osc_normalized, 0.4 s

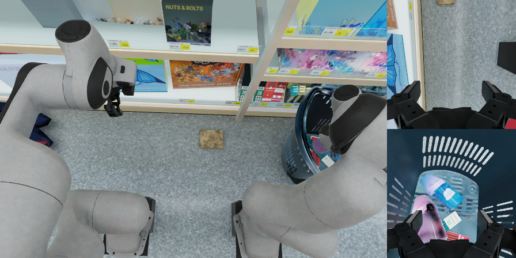R 324 -621 153, -16 -50 -85, -98 -6 21, 76. L 341 247 390, 3 -2 -100, -100 0 -3, 85. Camera -14 5 1114, 34 1 -94, 4 -100 1

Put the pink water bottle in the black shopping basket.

[-0.006, 0.112, 0.578, -0.086, -0.025, -0.017, -0.79, 0.000, 0.000, 0.000, 0.000, 0.000, 0.000, -1.00]
